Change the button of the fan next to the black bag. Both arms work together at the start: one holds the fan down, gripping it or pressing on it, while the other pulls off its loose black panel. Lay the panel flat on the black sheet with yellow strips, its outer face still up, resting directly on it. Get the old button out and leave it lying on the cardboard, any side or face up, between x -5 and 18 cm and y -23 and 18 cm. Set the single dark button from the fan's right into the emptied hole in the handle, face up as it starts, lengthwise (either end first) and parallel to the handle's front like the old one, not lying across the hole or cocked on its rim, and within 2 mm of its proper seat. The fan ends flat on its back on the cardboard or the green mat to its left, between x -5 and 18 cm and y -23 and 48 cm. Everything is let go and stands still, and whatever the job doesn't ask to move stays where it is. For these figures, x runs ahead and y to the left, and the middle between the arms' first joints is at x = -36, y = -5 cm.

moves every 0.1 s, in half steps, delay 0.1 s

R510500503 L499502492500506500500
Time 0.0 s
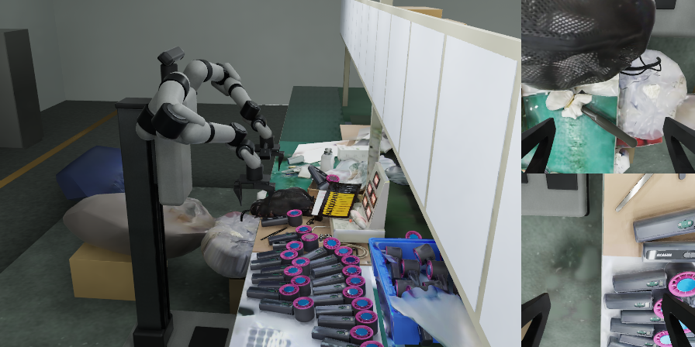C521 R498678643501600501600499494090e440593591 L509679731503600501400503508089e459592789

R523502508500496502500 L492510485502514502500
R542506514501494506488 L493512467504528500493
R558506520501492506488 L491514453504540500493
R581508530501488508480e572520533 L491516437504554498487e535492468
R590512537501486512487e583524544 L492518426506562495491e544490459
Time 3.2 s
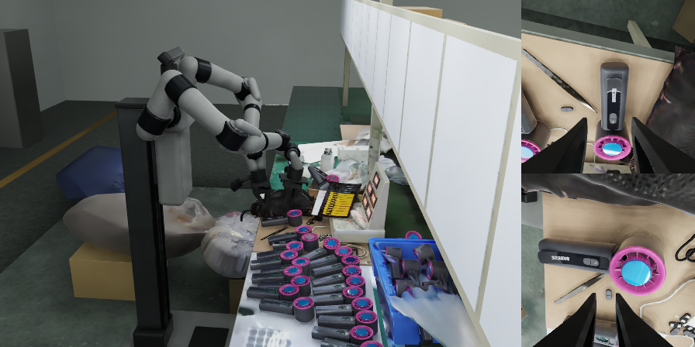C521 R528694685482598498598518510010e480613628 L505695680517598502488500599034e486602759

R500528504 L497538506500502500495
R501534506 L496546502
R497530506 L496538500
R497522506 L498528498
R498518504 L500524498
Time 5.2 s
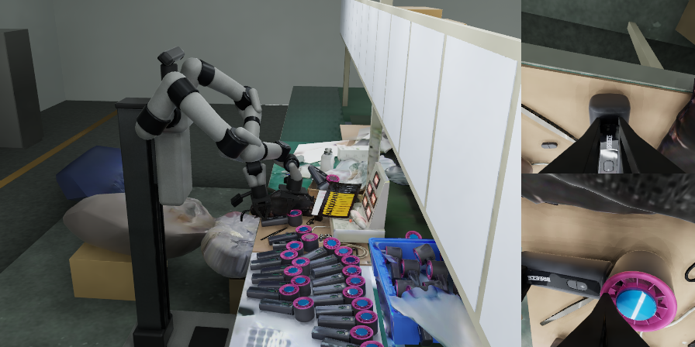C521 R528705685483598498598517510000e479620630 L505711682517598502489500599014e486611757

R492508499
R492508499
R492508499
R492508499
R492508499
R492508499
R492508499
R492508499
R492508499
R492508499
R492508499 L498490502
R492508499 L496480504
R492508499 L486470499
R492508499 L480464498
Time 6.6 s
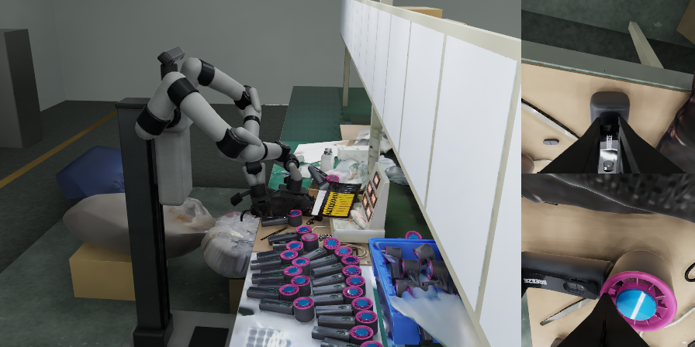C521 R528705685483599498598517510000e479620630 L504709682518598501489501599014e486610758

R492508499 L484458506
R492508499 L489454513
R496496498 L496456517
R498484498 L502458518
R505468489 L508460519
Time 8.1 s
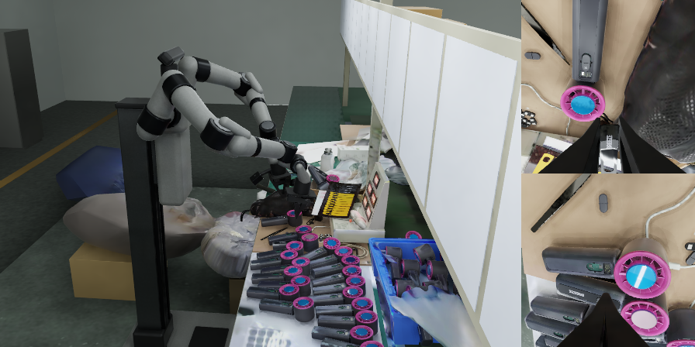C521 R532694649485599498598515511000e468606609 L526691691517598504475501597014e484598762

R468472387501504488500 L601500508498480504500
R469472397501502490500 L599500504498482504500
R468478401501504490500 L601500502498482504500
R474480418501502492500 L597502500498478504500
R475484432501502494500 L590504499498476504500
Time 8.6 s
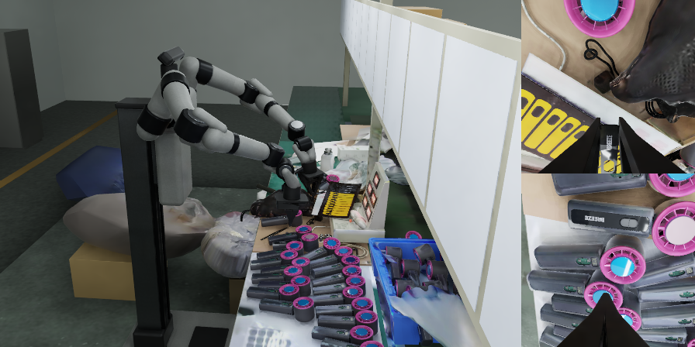C521 R526688623496600499600504508000e452597596 L554691695515599506457500591014e490604753

R483488455 L570516495498488504500
R487490473502500496500 L552528493
R493492491 L521532490
R494496501 L503528486
R496496504 L499512486
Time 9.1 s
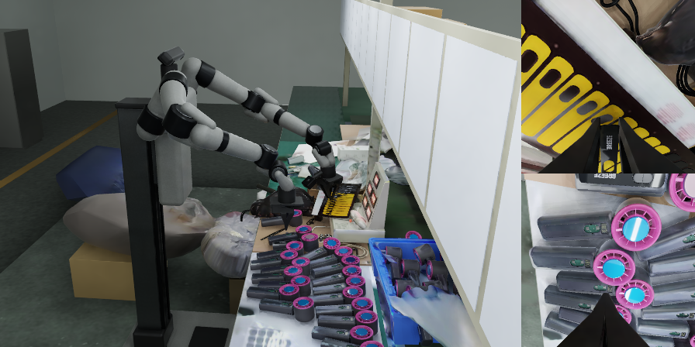C521 R523687614500600499600500506000e446593593 L568697697512599509450499586014e494610740

R498496504 L503500492
R498496504 L504496496
R498496504 L504496496
R498496502 L501496494
L501496494
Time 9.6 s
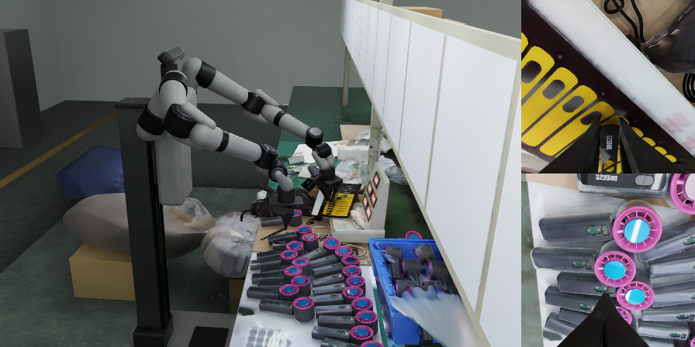C521 R522687614500600500600500507000e446593593 L568698696512599508450499587015e494611738

L502496496
L502496496
L502498498
hold
hold
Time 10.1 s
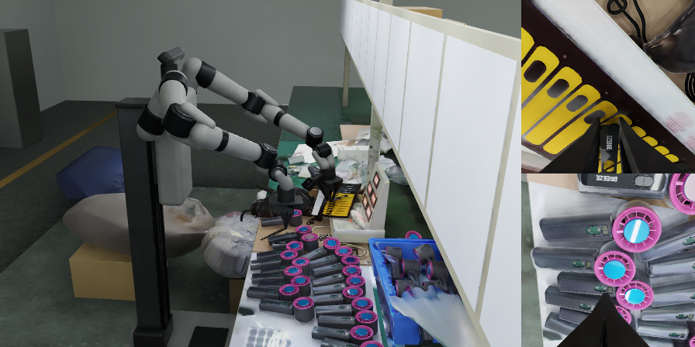C521 R522686614500600500600500507000e445593593 L568697695512599507450500587015e494611738

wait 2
L500502500
L500506500
L500508500
L498510500
L498510500
L498510500
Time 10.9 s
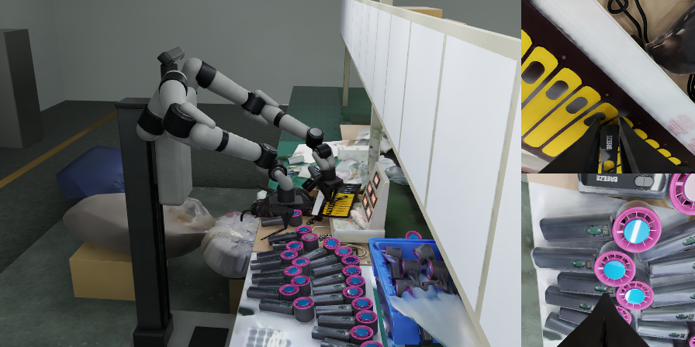C521 R522686614500600500600500507000e445593593 L568699695512599507450500587015e494612738

L498510500
L500500500
hold
hold
hold
L498502500500500500512
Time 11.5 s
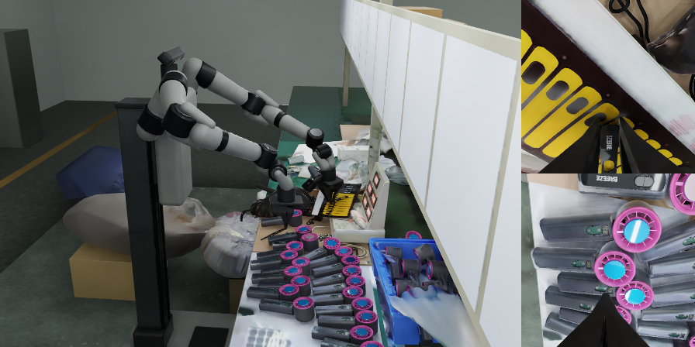C521 R522686614500600500600500507000e445593593 L568699695512599507451500587015e494612737

L500502500500500500512
L500502500500500500508
hold
hold
hold
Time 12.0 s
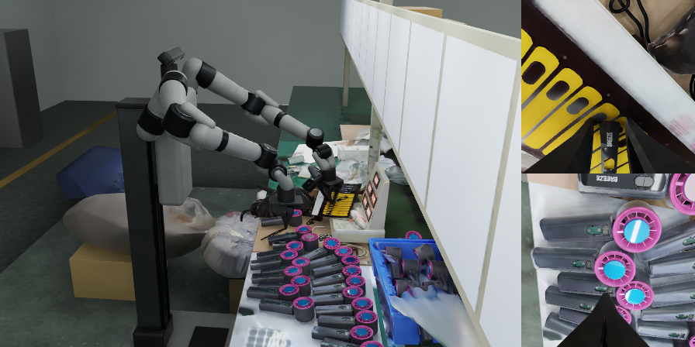C521 R522686614500600500600500507000e445593593 L569699695512599507450500587026e494612737

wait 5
L500488502
L500476504
L490462501
L478454500
L456468499502508500500
L436488499502516500500
L409506495500520502500
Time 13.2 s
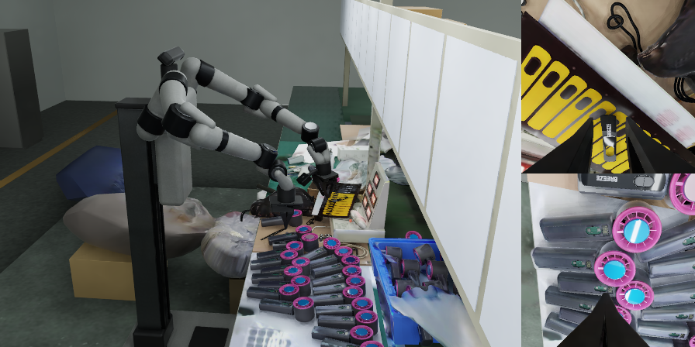C521 R522686614500600500600500507000e445593593 L562692692513599505455501589026e492608746

L397510494500520502500
L391508491500522502500
L393504491500522500500
L396502491500520500500
L395506493500522500500
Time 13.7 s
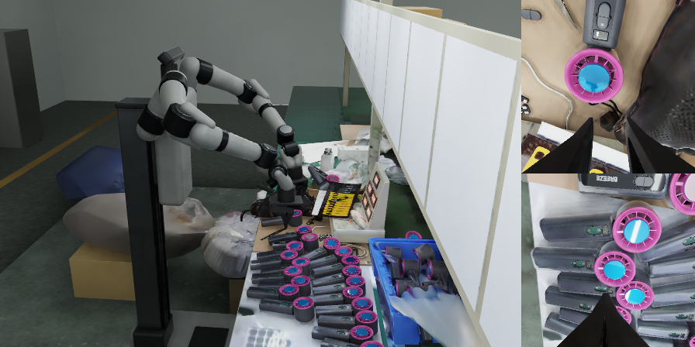C521 R522686614500600500600500507000e445593593 L534696689512599503474500597026e488604758

L409508491500522500500
L423508492500522500500
L457522488500512498500
L479538488
L499534490
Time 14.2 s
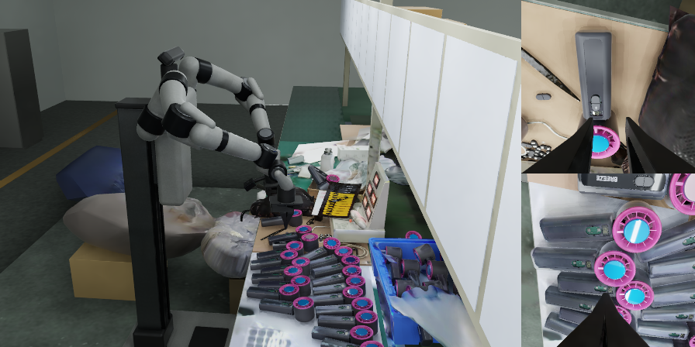C521 R522686614500600500600500507000e445593593 L517700686513599501490501599026e485603761

L497530488
L503514494
L500504498
hold
hold
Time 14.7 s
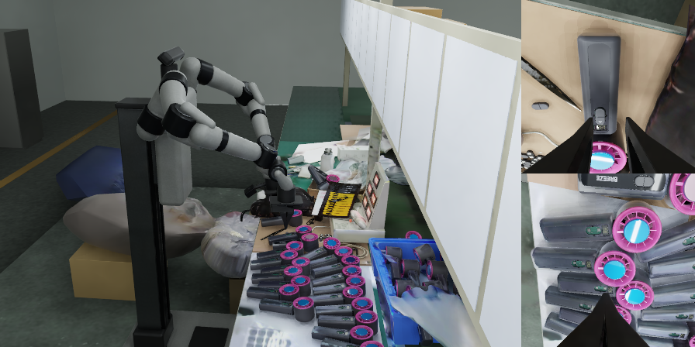C521 R522686614500600500600500507000e445593593 L517705685513599501489500599026e486607759

L506506495500500500493
L509514493500502502493
L507518493
L507510491
L507506491
L505508493
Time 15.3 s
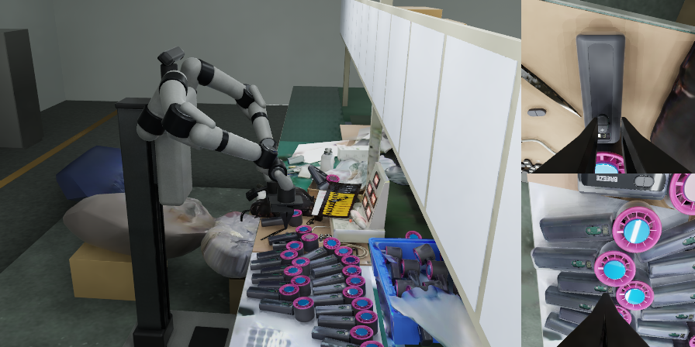C521 R522686614500600500600500507000e445593593 L518708684512599502490500599019e487609757

L506508495
L506508495
L506506495
L504506498
L502506502
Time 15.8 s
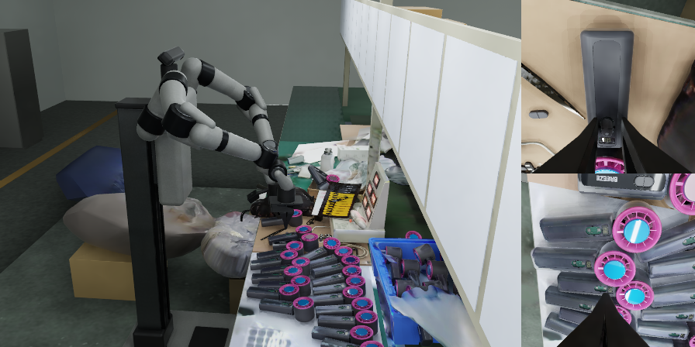C521 R522686614500600500600500507000e445593593 L519710683512599501490500600019e488610755

L502504502
L500504500
L500504500
L500504502
L500504502
L500504500
L500506502
L500502502
L500500504
L500502504502500500488
L500502502500500500488
L500500502500498500495
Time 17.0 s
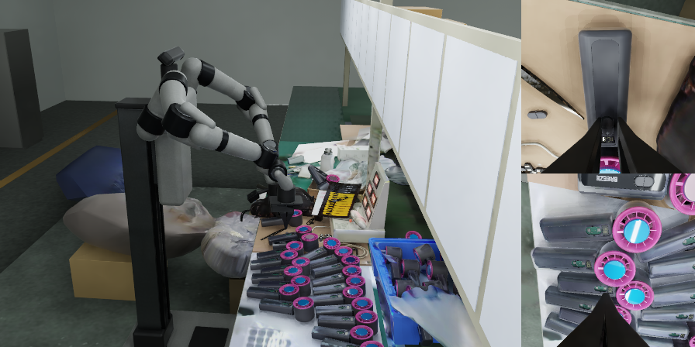C521 R522686614500600500600500507000e445593593 L519710684512599502491499600010e488610755

L500498500
hold
hold
L498492500
L496484498
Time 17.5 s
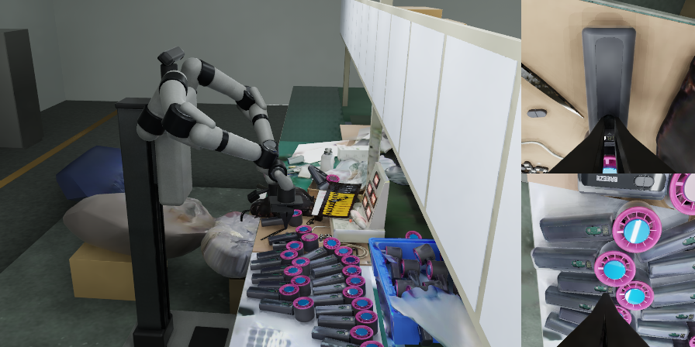C521 R522686614500600500600500507000e445593593 L519709684512599502490500600008e488610755

L497476494
L501470492
L505480493500486500500
L506490497498472500500
L505500491498460504500
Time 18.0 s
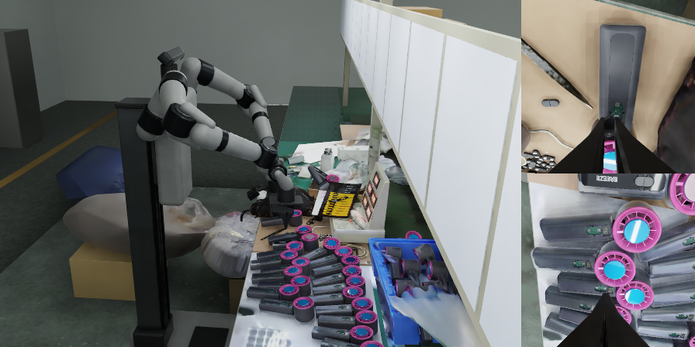C521 R522686614500600500600500507000e445593593 L520705681513599501485501599008e488609755

L506500481497452506500
L511504475497442506500
L513504471495438507500
L515506468495432507500
L517508470495428507500
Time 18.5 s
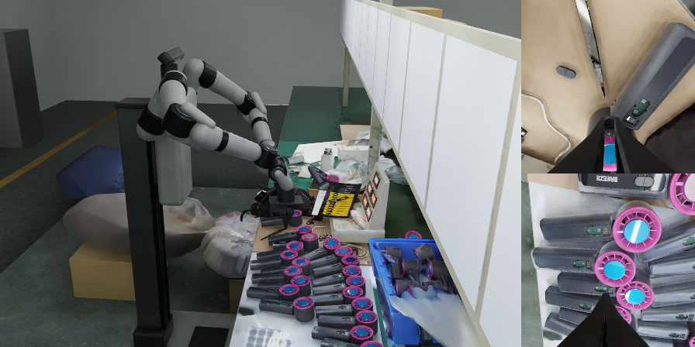C521 R522686614500600500600500507000e445593593 L525705677510599503439504579008e488616752

L511506469495428509500
L505506469493430509500
L503508474493434507500
L504512478495438507500
L506526477495446507500
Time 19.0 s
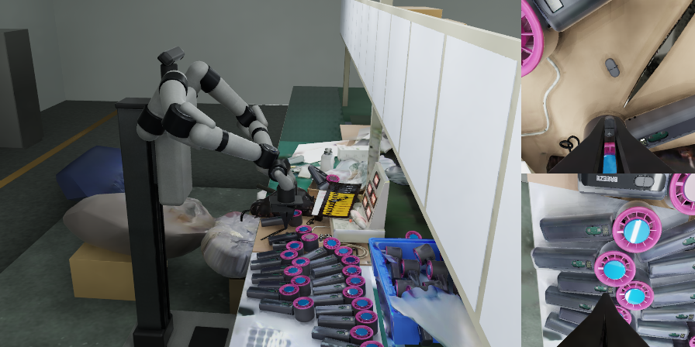C521 R522686614500600500600500507000e445593593 L530706672504600502404503526008e489627741

L507538473494454505500
L498542482496464504500
L495538490496470504500
L499524494496478502500
L500518498498484502500
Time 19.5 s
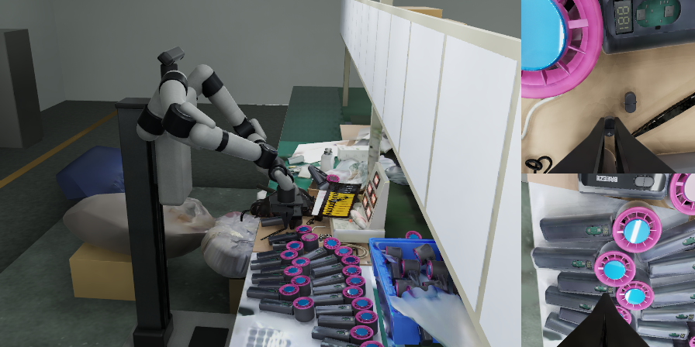C521 R522686614500600500600500507000e445593593 L531714669500600499400500491008e486637731

L500508498500492500500
hold
L504500500
L504500502
hold
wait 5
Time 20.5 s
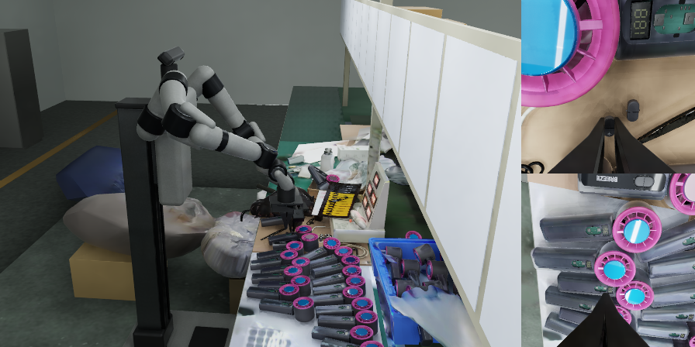C521 R522686614500600500600500507000e445593593 L531716668500600499401500486008e485639730

L500500500500500500507
L500500500500500500507
L500500500500500500506
hold
hold
hold
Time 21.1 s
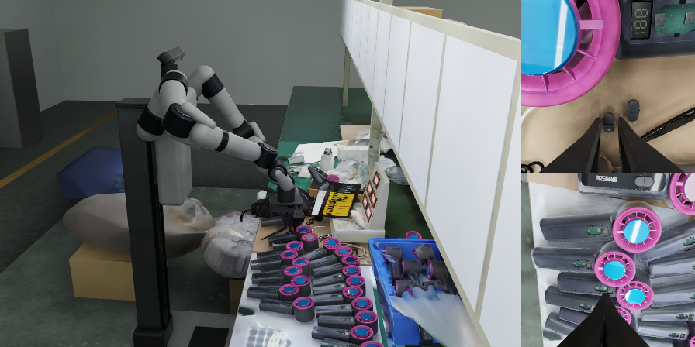C521 R522686614500600500600500507000e445593593 L531716668500600499401500486014e485639730

hold
L498494500500500500507
L498488502500500500507
L489482491
L480480480
L473486473
L467496469
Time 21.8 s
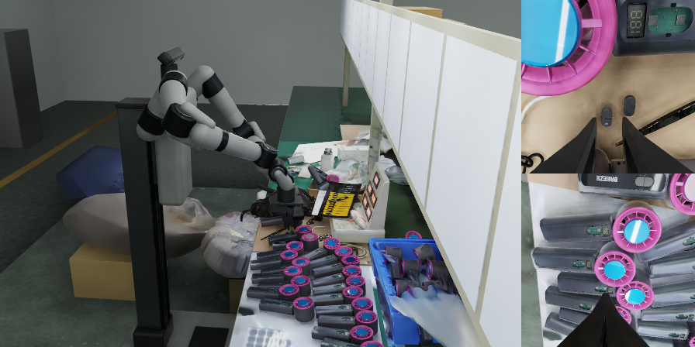C521 R522686614500600500600500507000e445593593 L530714668501600500401501483021e485638729

L472510481
L484520498
L488522505
L493518509
L496508504
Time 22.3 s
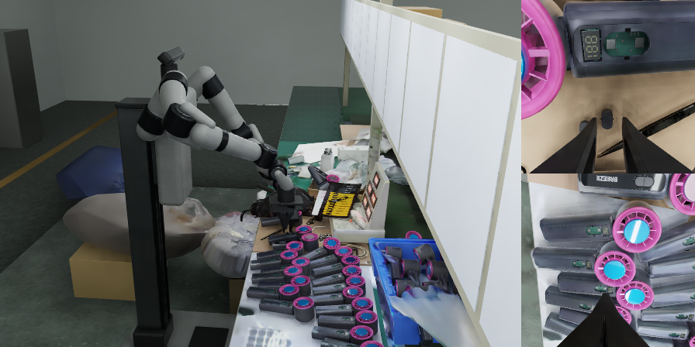C521 R522686614500600500600500507000e445593593 L526716665500600499401500484021e484640728

L498504502
hold
hold
L498500500500502500487
L498500500500502500487
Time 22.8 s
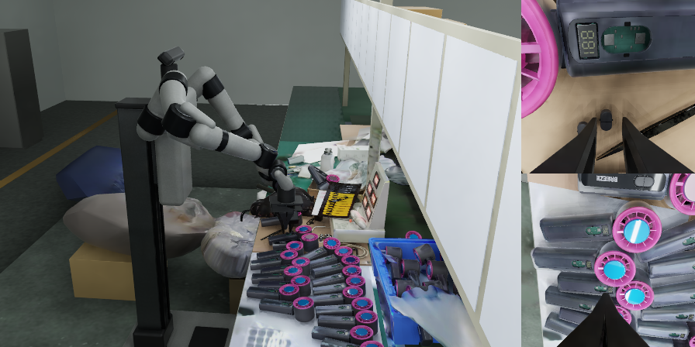C521 R522686614500600500600500507000e445593593 L526717666500600499401500484017e484641729

L500500500500502500495
hold
hold
hold
L496492498500506500500
L496486498500510500500
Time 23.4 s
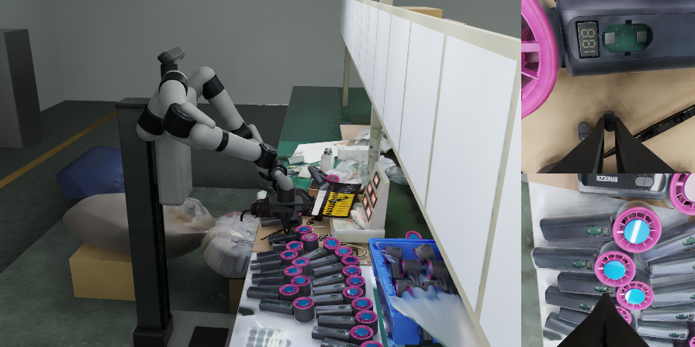C521 R522686615500600500600500507000e445593593 L526717666500600499401500485008e484640729

L496478498500520500500
L500470500500526500500
L496458504500534502500
L495452509500540502500
L494458519500550502500
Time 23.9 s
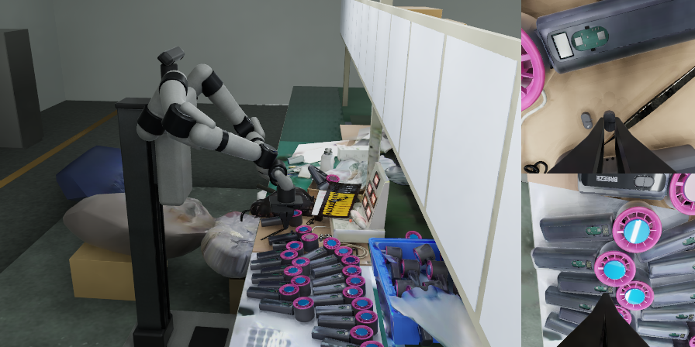C521 R522686615500600500600500507000e445593593 L525710665501600498400501509008e487634735

L491468529502556502500
L488484537504562502500
L490492537502568502500
L486496540502570502500
L485498546504570500500
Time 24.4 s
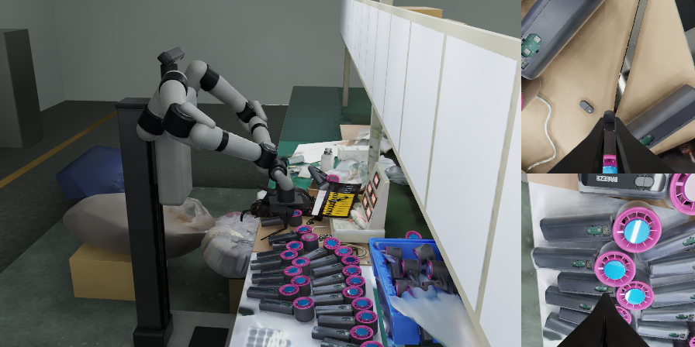C521 R522686615500600500600500507000e445593593 L522704670499600497421501562008e489622747

L487500546504568498500
L488498541502564498500
L492498535500558500500
L497500530500552500500
L502502522502542498500
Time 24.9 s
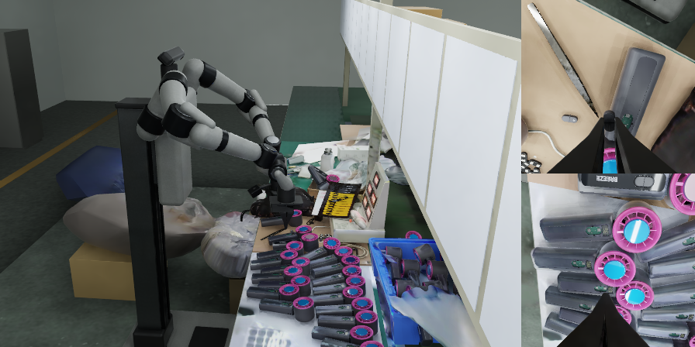C521 R522686615500600500600500507000e445593593 L516703678498600498470501595008e488613756

L504504516502534498500
L505510514500520498500
L510520521
L513520513
L515516505
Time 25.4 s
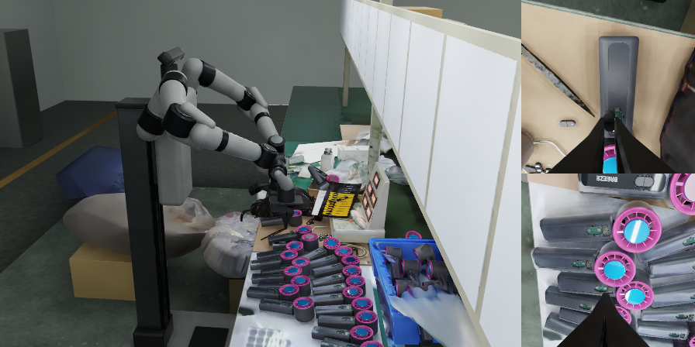C521 R522686615500600500600500507000e445593593 L518705682500600499491501600008e488611756

L510508497
L499502492
L499500494
hold
hold
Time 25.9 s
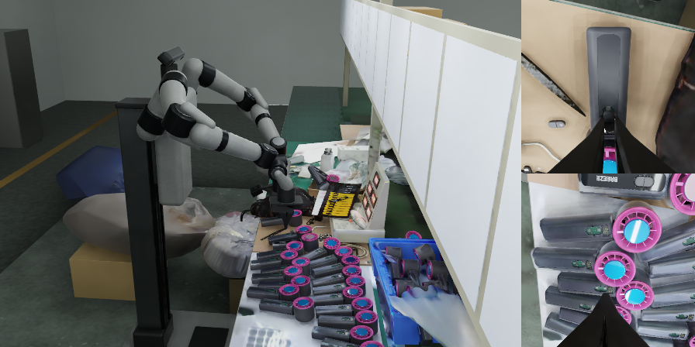C521 R522686615500600500600500507000e445593593 L519707683500600500490500600008e488612756

hold
hold
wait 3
L498504504
L499506510
L499506510
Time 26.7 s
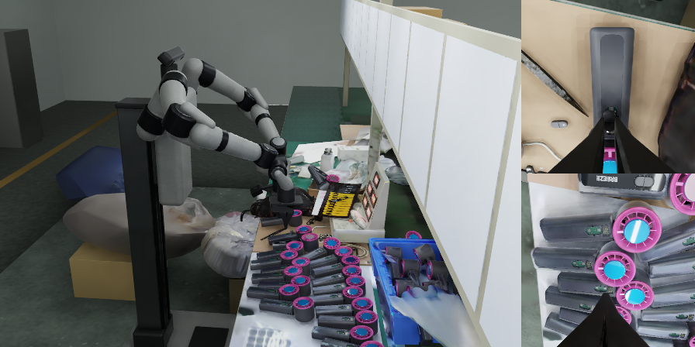C521 R522686615500600500600500507000e445593593 L519707683500600500490500600008e488612756

L502506504
L508504501
L508504501
L504504500
L504502496
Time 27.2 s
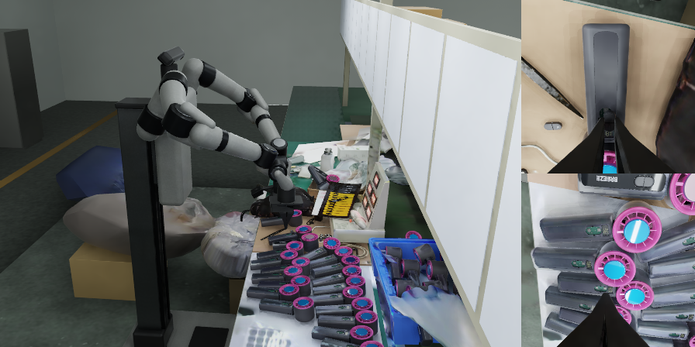C521 R522686615500600500600500507000e445593593 L520708684500600500490500600008e488612756

L506502497
L506500497
L504500500
hold
hold
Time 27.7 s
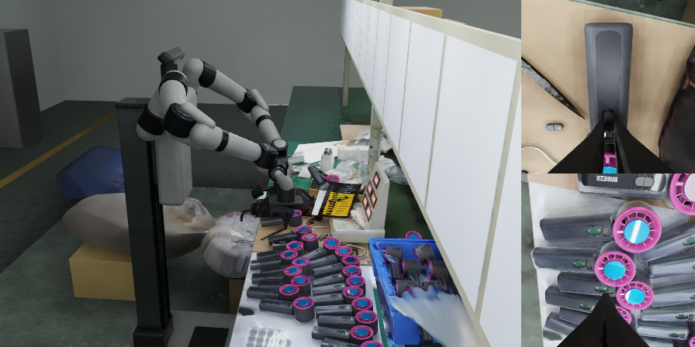C521 R522686615500600500600500507000e445593593 L520709684500600500491500600008e488613755

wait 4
L500500500500500500513
L500500500500500500513
L500500500500500500509
hold
hold
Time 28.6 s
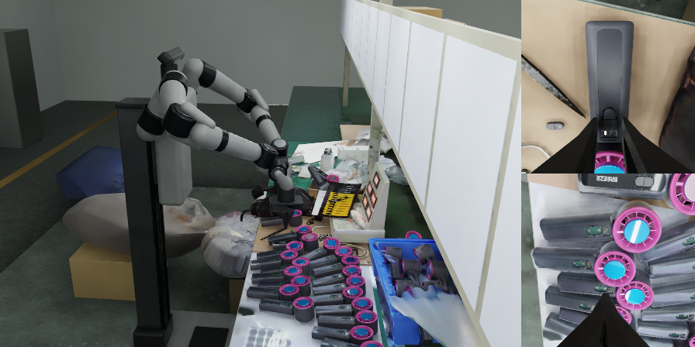C521 R522686615500600500600500507000e445593593 L520709683500600500490500600020e488613755

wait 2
L500492502
L500484502
L496470500500500502510
L494462501500500502510
L496456500500500500516
L494456503500500500512
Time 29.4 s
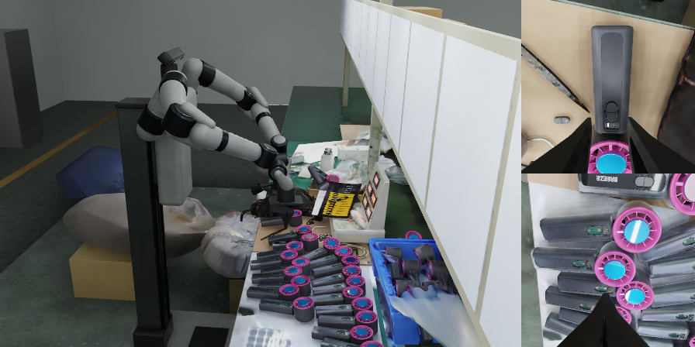C521 R522686615500600500600500507000e445593593 L519704683499600499491501600031e488610756

L494466503502500502506
L496476504
L496488502
L496494502
L496496502
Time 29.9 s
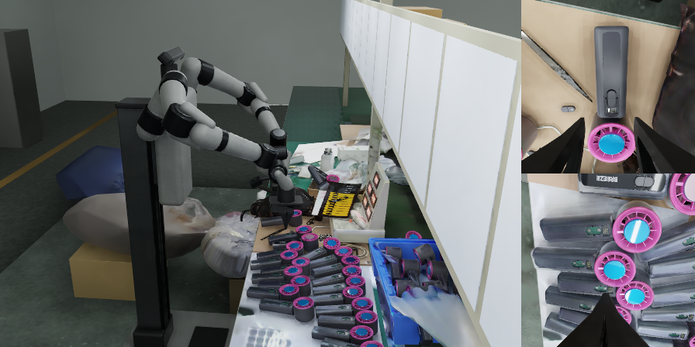C521 R522686615500600500600500507000e445593593 L519698683499600499492501600040e487607758

L496496502
L496496502
L496496502
hold
hold
hold
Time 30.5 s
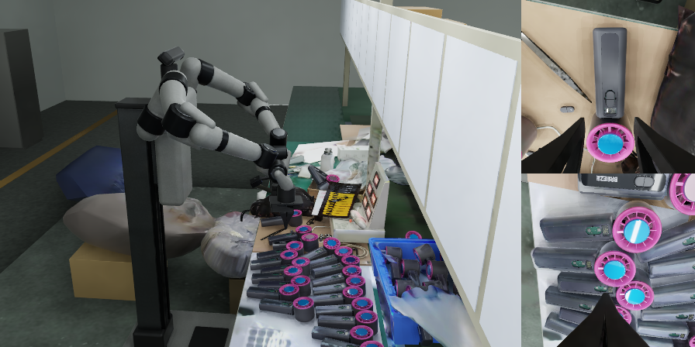C521 R522686615500600500600500507000e445593593 L519698683499600499491501600040e487606758

hold
hold
hold
hold
hold
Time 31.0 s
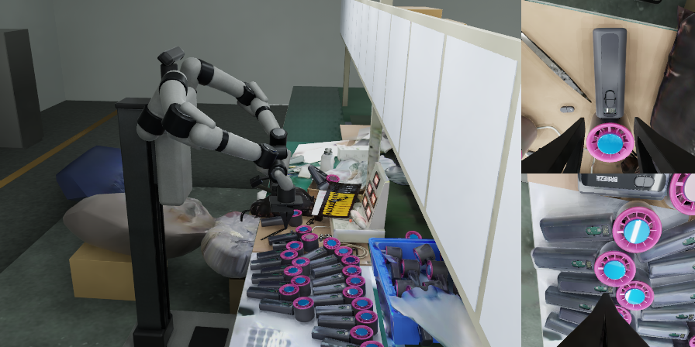C521 R522686615500600500600500507000e445593593 L519698683499600499491500600040e487606758

hold
hold
hold
hold
hold
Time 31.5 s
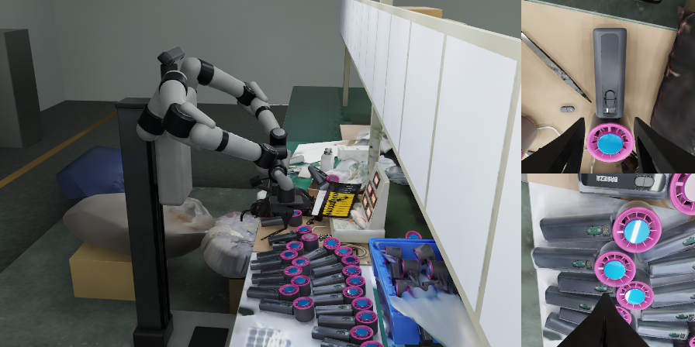C521 R522686615500600500600500507000e445593593 L519698683499600499491500600040e487606758

done
